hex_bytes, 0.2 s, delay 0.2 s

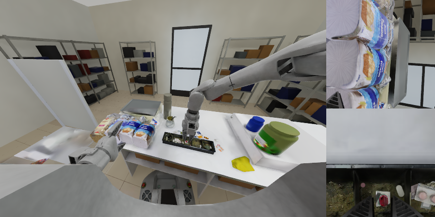R 165 537 424, -1 100 -1, -97 -1 26, 22. L -227 381 347, 1 36 93, -1 -93 36, 119. Base. Camera 568, -1 54 84, 100 1 0

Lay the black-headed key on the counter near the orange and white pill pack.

7F97F07EB8107FD7F3D2180080080080080080001C800800800
